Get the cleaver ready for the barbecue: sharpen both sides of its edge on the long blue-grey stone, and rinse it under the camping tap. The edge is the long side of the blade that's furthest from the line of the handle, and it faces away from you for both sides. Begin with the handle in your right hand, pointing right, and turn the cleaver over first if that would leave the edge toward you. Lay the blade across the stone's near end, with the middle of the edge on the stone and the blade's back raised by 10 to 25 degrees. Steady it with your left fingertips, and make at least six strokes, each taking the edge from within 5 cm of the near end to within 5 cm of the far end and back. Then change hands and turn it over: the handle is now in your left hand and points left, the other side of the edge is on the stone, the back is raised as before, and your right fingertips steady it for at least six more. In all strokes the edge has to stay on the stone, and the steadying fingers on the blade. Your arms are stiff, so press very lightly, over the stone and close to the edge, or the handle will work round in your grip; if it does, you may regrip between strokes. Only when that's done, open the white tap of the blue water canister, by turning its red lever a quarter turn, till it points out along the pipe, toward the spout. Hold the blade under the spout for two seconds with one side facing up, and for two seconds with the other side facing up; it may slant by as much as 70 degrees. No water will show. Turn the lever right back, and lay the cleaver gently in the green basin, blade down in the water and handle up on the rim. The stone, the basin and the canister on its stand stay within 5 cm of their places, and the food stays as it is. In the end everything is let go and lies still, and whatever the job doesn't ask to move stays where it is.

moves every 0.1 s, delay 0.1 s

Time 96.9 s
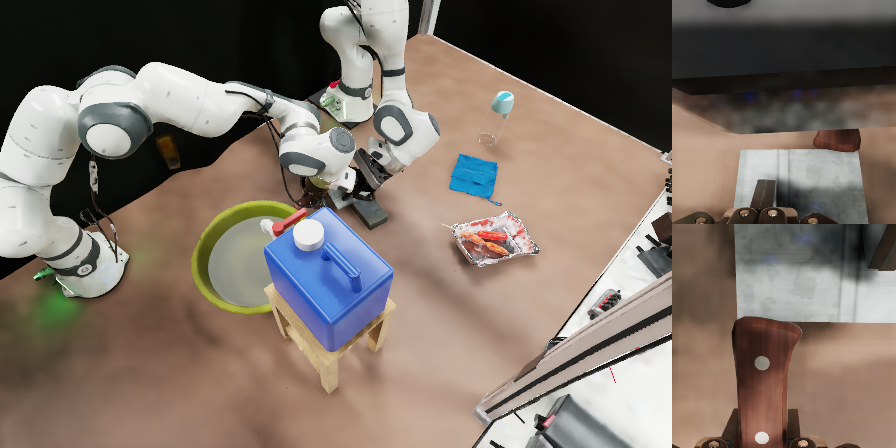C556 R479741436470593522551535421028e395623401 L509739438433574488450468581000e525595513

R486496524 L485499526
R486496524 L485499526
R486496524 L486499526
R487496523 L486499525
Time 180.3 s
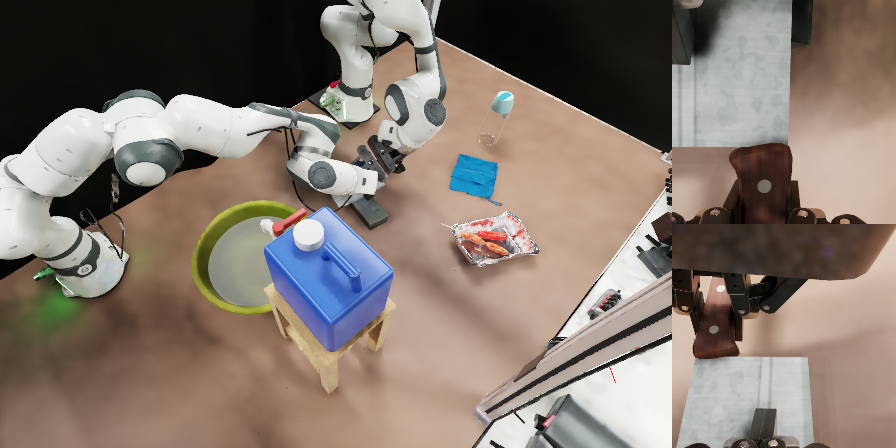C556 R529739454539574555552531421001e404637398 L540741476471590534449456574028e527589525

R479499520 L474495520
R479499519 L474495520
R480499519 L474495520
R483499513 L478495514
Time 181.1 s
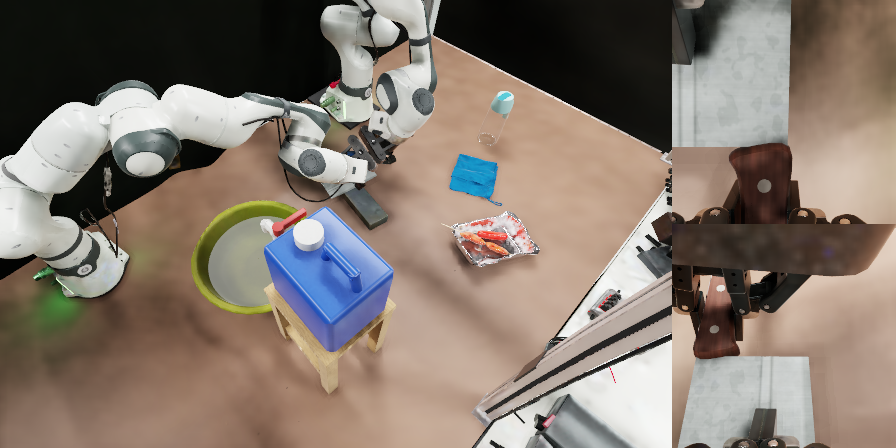C556 R523739463539574555552531421001e401635402 L534741486471590533449456574028e528586533

R488501510 L482498508
R488501510 L482498508
R488501510 L482499508
R489501509 L483498506
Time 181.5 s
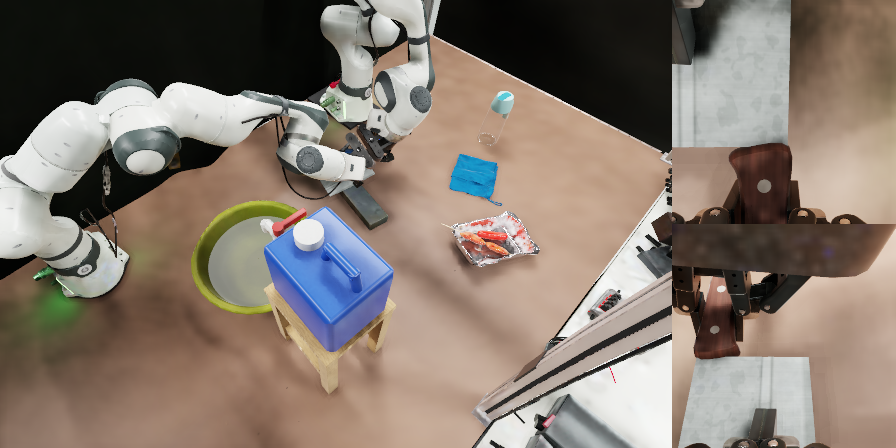C556 R522739466539574555552531421001e401635403 L533741488471590533449456574028e528586535

R490501506 L484498504
R492501504 L485497501
R492500503 L486497500
R493500502 L487497500
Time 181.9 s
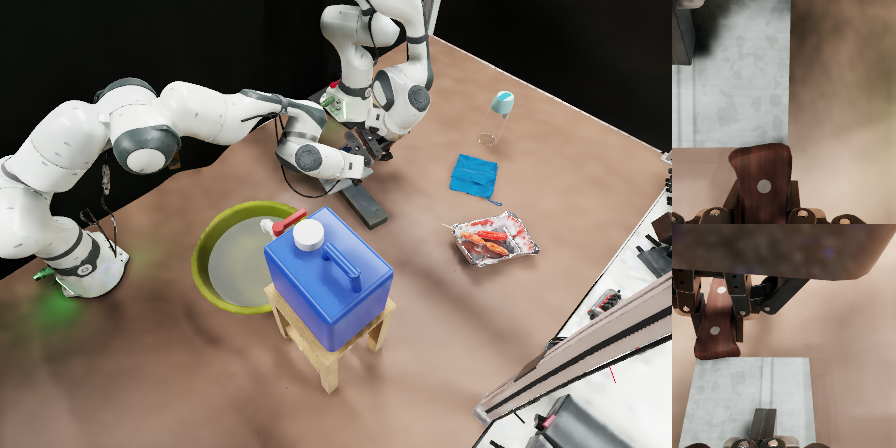C556 R521740467539574555553531421001e401635403 L532742490471590533449456574028e529586536

R493500502 L487497500
R493500502 L487497499
R495500501 L490497498
R497500500 L494497498
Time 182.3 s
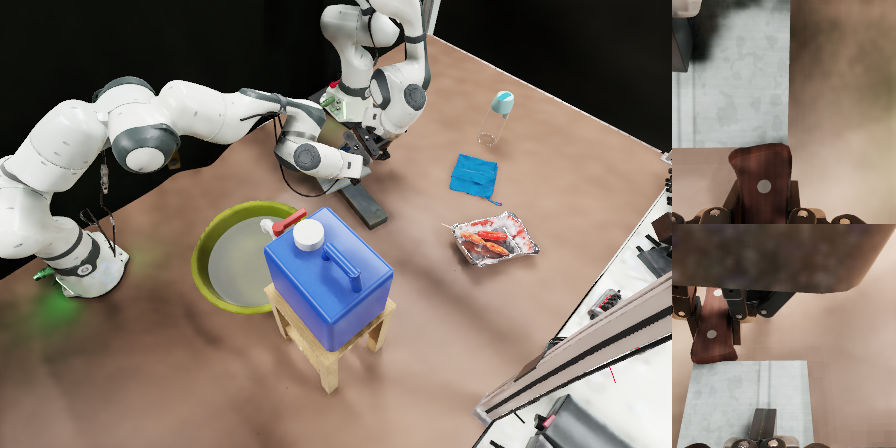C556 R520740468539574555552531421001e400634404 L529741490472590533448457574028e528585537

L499498498
L501499498
L502499498
L502500498
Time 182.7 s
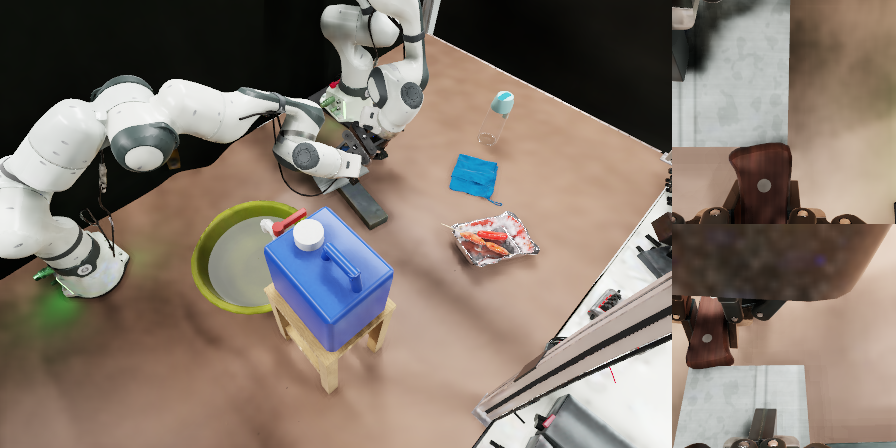C556 R519739468539574555552531420001e400633404 L528741490472590532449458575028e528585539

L502500499
L502500499
L502500499
L502500499
L502500499
L502500499
R502502499 L503500498501501501490
R503503499 L504500497
R504504496 L507500493
R506505494 L508500490
R509506489 L511501484
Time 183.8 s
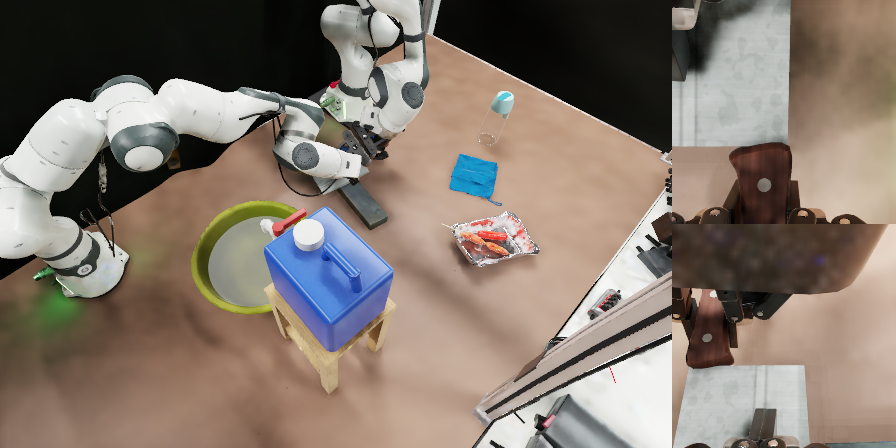C556 R519739467539574554551531420001e400633403 L528740489472591531449458575028e529585539

R511506485 L514501480
R514507480 L516503476503500501490
R515507478 L518504474503500501490
R516508477 L519505473503500501490
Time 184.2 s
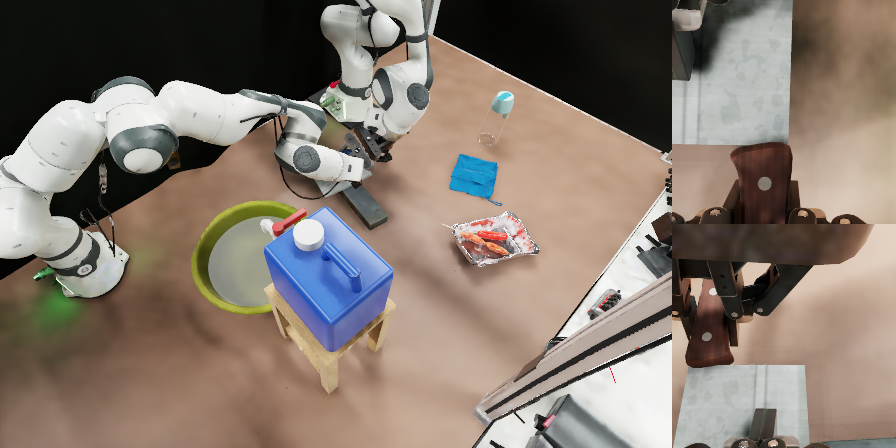C556 R521739463541574553550531419001e400633402 L531739484471591530450459576028e528586536

R517508477500496500500 L519506474504500501490
R500500500500500500500 L500500500500500500490
R500500500 L500500500
R498500505 L497500505
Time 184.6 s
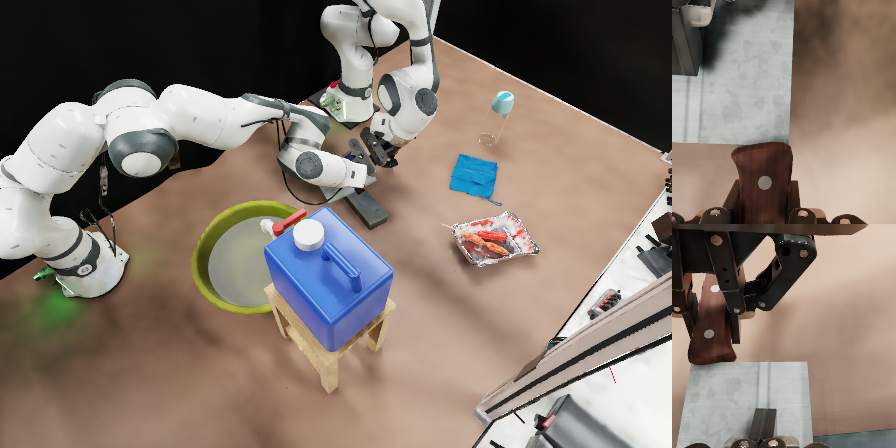C556 R524739458542574553548532418001e401633400 L535739479471591530450459576028e528587532

R498500504 L497500505
R498500504 L497501504
R498501504 L497501504
R498501504 L497501504
R498501504 L492503514502500499490e501498507
R498501504 L482507533503498498490e502495518
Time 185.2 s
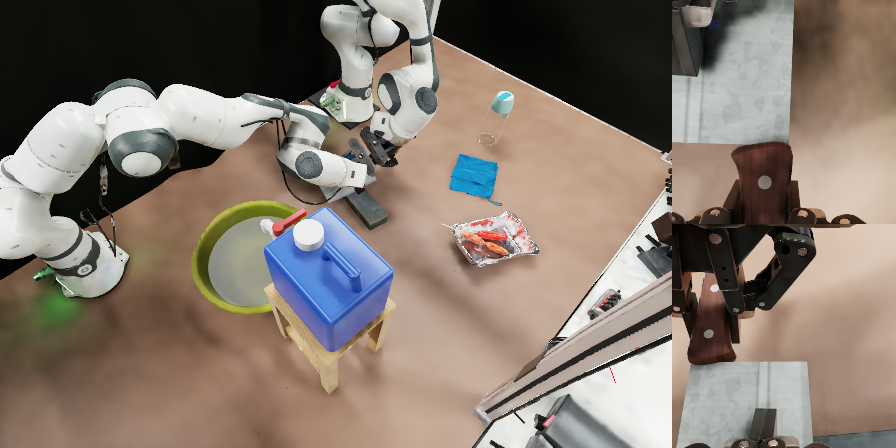C556 R524738458542574553548531418001e401633400 L535739479470591529450459576028e528586533

R498501503 L477509543503498498490e503494524
L481508539503499498490e503495521
R503497499 L489505529
R506494498 L497504517
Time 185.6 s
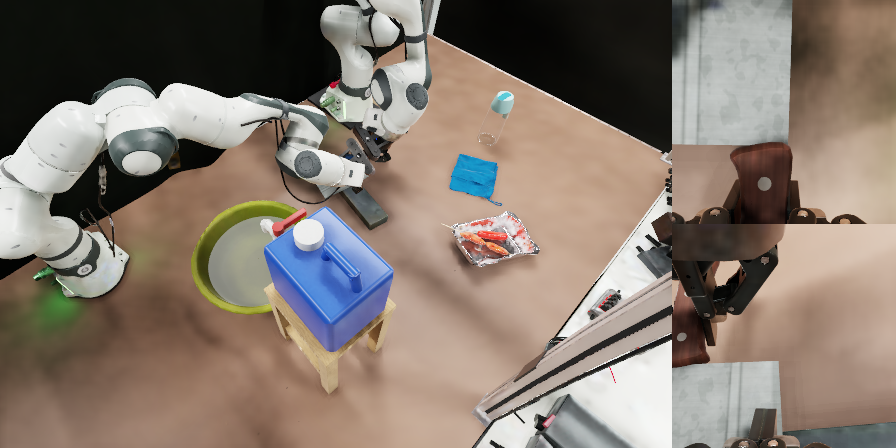C556 R522740460540575553548532418001e401633401 L529740486470591530448458574028e528585537

R507494498 L500503510
R507494498 L502504507
R506494498 L502504506
R504496499 L502504506
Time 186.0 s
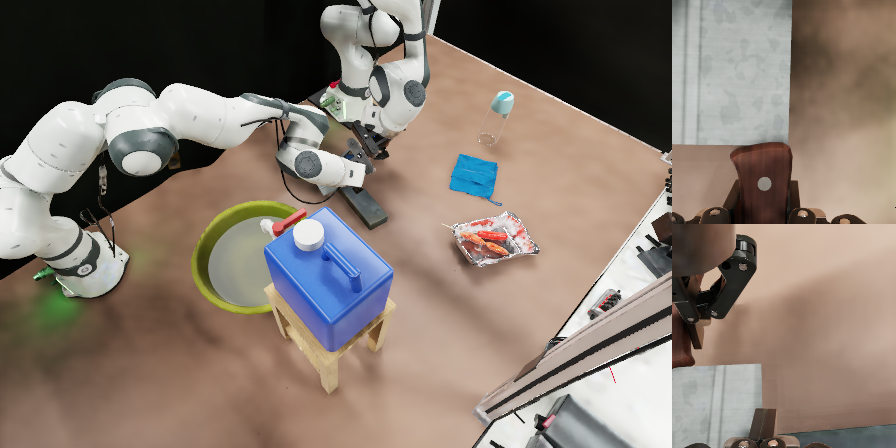C556 R523739459541574553548532418001e401633401 L528740488470591530448458574028e529585540

R502498500 L501504505
L501504505
L501503504
L501502502
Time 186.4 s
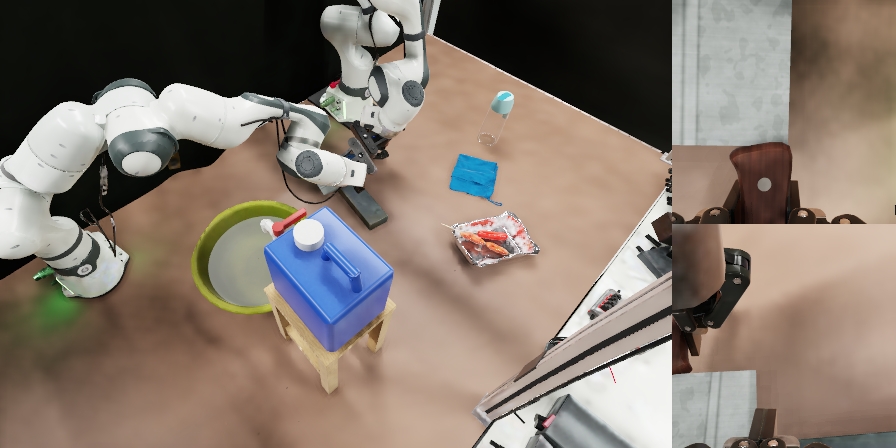C556 R524738459542574553548531418001e401633400 L528740489472591531447458574028e529585540

L502502501
L502501499
L502501499
L502501499
L502501499
L502501499
L502501499
L501501499
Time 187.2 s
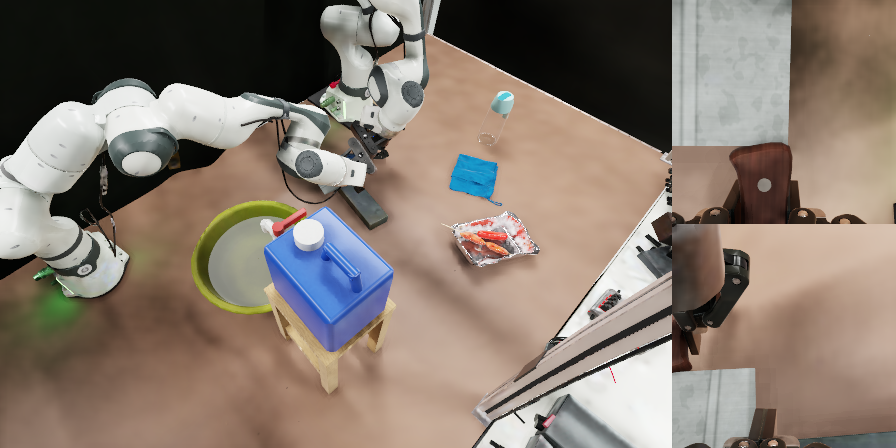C556 R523738459541574553548532418001e401633400 L528741490472591531447458574028e529585539

L501500498
L501500498
L501500498
R496502509e499501504 L501500498
R488503526499497500500e497501510 L501500498
R484504534499496500500e496502513 L500500498
R486504528499497500500e497502511
R492504516
